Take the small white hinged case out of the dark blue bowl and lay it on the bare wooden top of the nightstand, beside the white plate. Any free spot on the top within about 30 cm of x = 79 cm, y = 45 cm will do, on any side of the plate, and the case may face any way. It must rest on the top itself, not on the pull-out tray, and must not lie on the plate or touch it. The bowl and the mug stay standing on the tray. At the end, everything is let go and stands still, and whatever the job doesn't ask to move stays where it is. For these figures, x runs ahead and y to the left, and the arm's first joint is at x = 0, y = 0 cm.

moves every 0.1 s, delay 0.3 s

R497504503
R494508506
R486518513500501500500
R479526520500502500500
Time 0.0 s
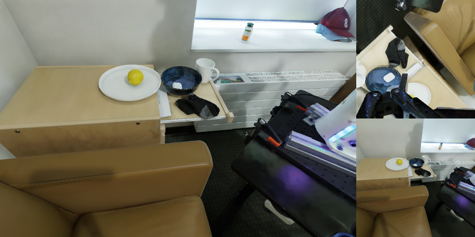C547 R561503363478596482449473418085e677449312

R470539530500506499500
R463549537499509498500
R457558543499515497500
R453563546498520496500
R451565547498525495500
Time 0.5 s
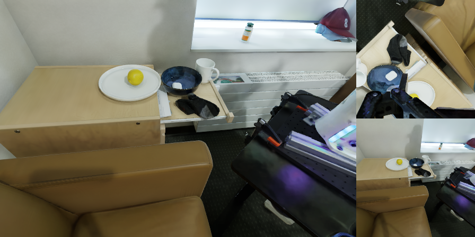C547 R555510368477596484447474420085e671445315

R449566546498528495500
R449565546498531494491
R447564545497532495491
R447565545497533495487
R447567545497533495495
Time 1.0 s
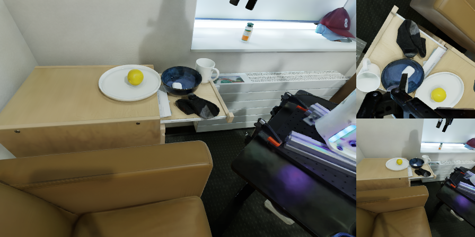C547 R540533384478597490427476436084e649434327

R448570545498531495492
R450572545498529495500
R453572542499524495495
R456571540499521496500
R461567535499516497500
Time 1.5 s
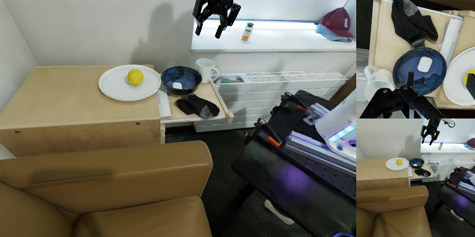C547 R524557398480598496407480471068e622433345

R466563533500513498500
R472557528500508499500
R475552524501505499500
R480545518501503499500
R483540515
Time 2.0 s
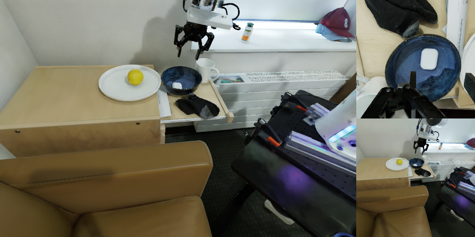C547 R512582409484599498402484492065e599444363

R487533511
R489528509
R492521508
R493515507
R495508506
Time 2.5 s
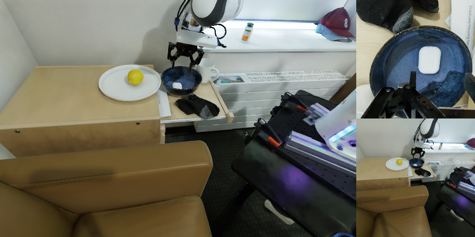C547 R508598414485599498401485496065e588454371

R496503505
R497500505
R497499504
R497499504
R498500503
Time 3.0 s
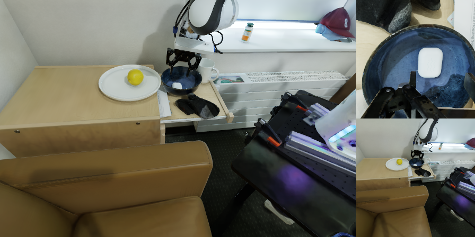C547 R507603414485599498401485496065e585458374

R498500502
hold
hold
hold
hold
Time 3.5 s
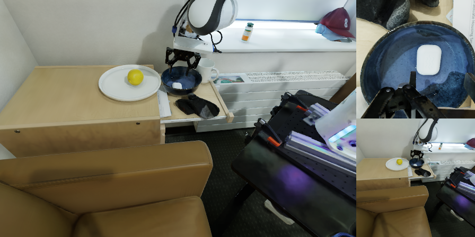C547 R506603415485599499401485496065e585458373

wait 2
R500505500
R500510500
R500521500
R499529500500499500500
R499534500
R498534501
R497531501
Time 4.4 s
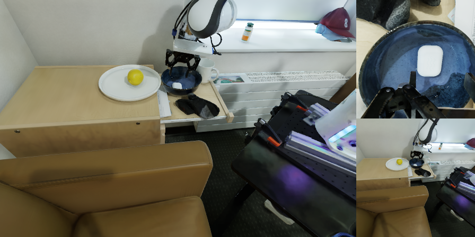C547 R506606415485599499401485496065e584460374

R497526502
R497521502
R497516502
R498511502
R498508502
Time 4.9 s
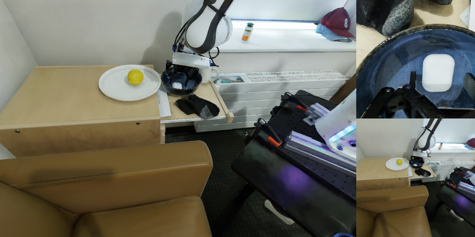C547 R506617415485599499401485497065e579467377

R499504501
R499502501
hold
hold
hold
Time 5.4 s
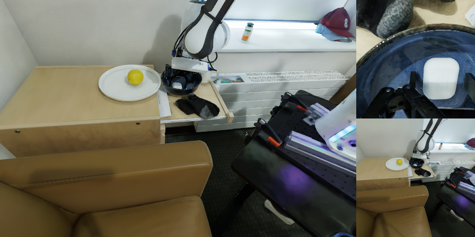C547 R505621415485599499401485497065e577470378

hold
R501500501500497500460
R501500500500498500460
R500500500500499500460
R500500500500500500460
R500500499500500500460
R501500499500500500460
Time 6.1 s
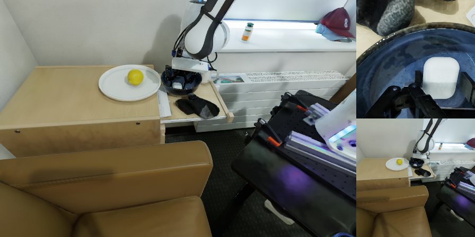C547 R505621416485599499401485495049e577470378

R501496499500500500460
R501491499
R501478499
R501466499
R501447499
R504432497
R498421486
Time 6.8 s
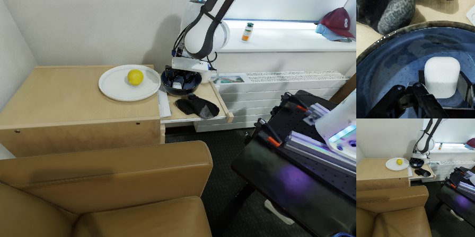C547 R505620416485599500401485494045e578469378

R490415476498501498490
R472429460498502497490
R457447448498502497490
R445470441498503495490
R438487442499503494490
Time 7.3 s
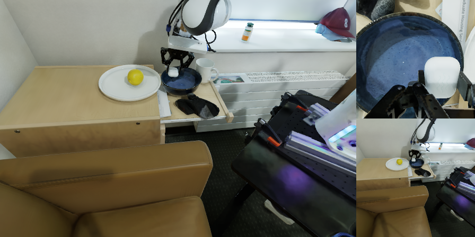C547 R499600416483599501402483492045e582460372

R434496448500503493490
R430502454501503493490
R428505457501503493490
R426506459502503494490
R427509461502503494490
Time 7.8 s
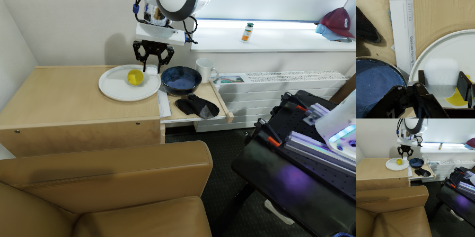C547 R477588393486599499401486492045e577458360

R429512463502503495490
R436520469502504496490
R441527474502504497490
R453536483502504497490
R463543490501504498490
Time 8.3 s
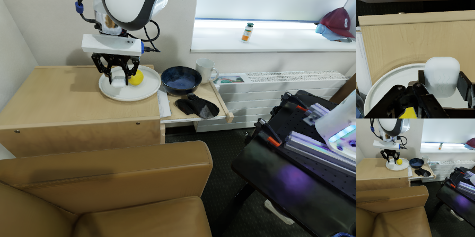C547 R452590373491600499401491491045e564473352

R476544498501504498490
R485542504501503499490
R492534507501503499490
R494526507501503499490
R495516506501503499490
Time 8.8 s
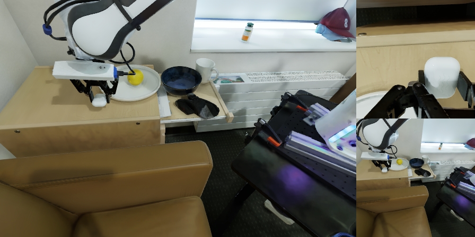C547 R439603364493600500401493491045e554494348

R496510506501503499490
R497504506501504499490
R499501506501504499490
R501499505501504499490
R502499505501503498490
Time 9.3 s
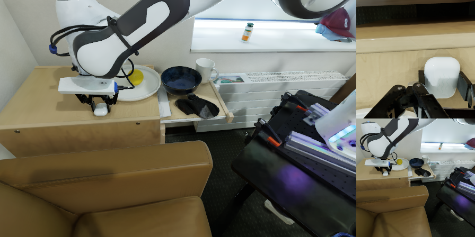C547 R437613365493600500401493491045e553505348

R502499505501503498490
R502499505501503498490
R502499504500503498490
R502499503
R501499502
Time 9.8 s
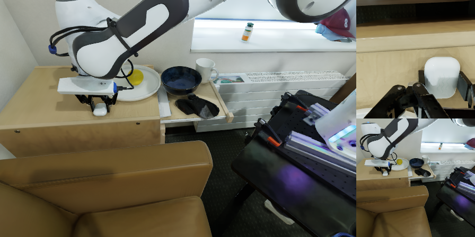C547 R437613365493600501401493492045e552506348

hold
hold
hold
hold
R500500498500500501519
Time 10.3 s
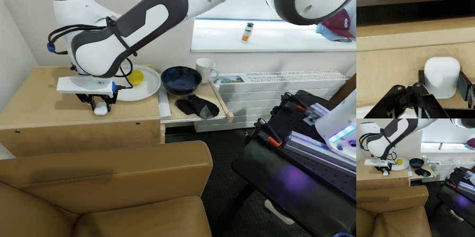C547 R437613366494600501400494494045e552507348

R500500498500500501520
R500499498500500501520
R500499497500500501514
R500494498500500501505
R500488498
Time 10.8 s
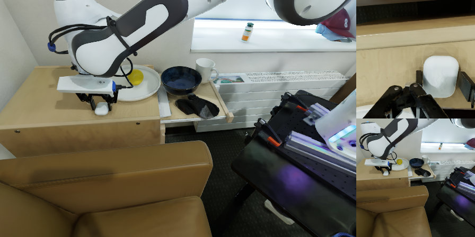C547 R437613367494600501400495495055e552507349

R502473499
R504459499
R514445497500500499512
R526436496500500499512
R535439494500500498518
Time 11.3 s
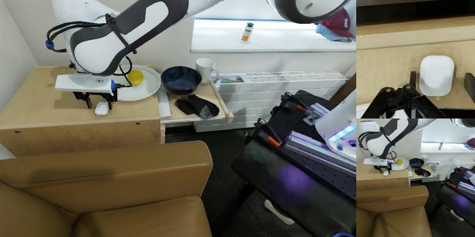C547 R436611366493600501400493494064e553505349

R541445493500500497509
R539459494500500498509
R534472495
R526485497
R519494499
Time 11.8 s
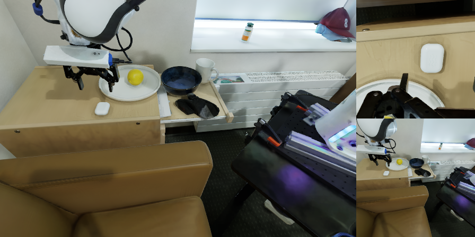C547 R439591366493600501400493495084e556488348

R513498500
R509499500
R508498500
R506498501
R504498501
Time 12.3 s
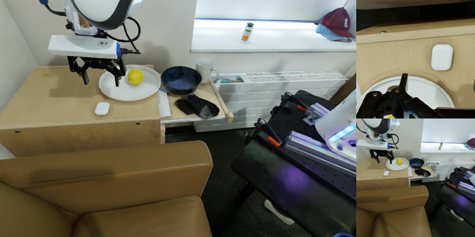C547 R445586364493600501400493495085e560478347

R501499502
hold
R498502501
R498502500
R498502500
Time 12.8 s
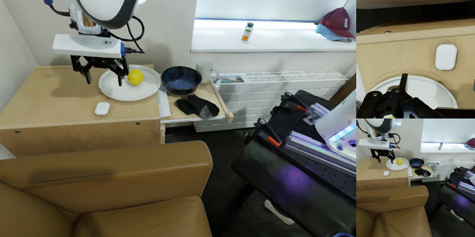C547 R447585364494600501400494494085e561475347

R497502499
R497502500
R498502500
R498502500
R498502500
R498502500
R498502500
R497501500
R497501500
R497500500
R498500500
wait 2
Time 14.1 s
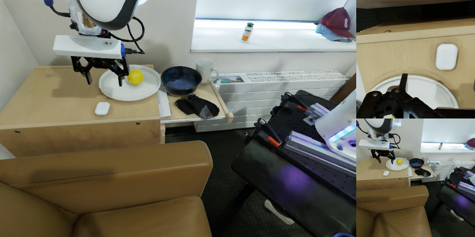C547 R447586365494600502400494494085e561475347

hold
hold
hold
hold
hold
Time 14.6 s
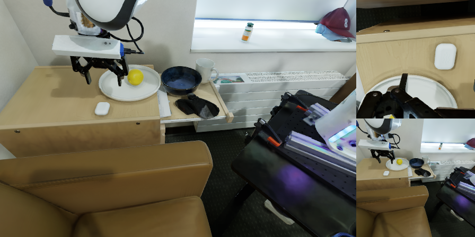C547 R447586365493600502400493494085e561476347

hold
hold
hold
hold
hold
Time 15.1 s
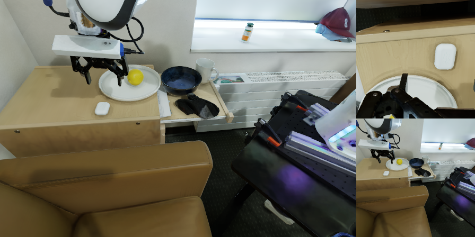C547 R447586365493600502400493495085e561476347

hold
hold
hold
hold
hold
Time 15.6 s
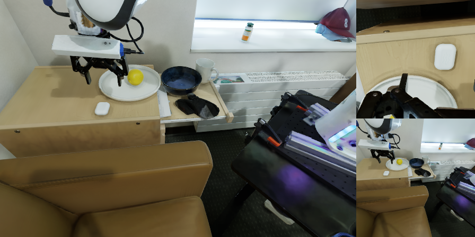C547 R447586365493600501400493495085e561476347

done
